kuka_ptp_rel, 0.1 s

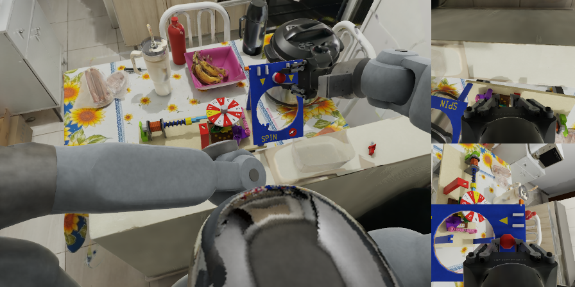R joints -60 -64 21 124 70 11 -13, 486 -246 474, 73 31 -61, 65 -6 75, 26. L joints 94 80 -95 -127 -31 16 49, 321 -63 360, 47 -16 -87, 2 99 -17, 21. Camera 4 48 1019, 51 -13 -85, -25 -97 0

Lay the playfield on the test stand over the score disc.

R: PTP_REL {A1 -0.04, A2 0.96, A3 0.71, A4 -0.17, A5 5.29, A6 -1.42, A7 -0.95}
R: GRIP(0.0)
L: GRIP(19.9)
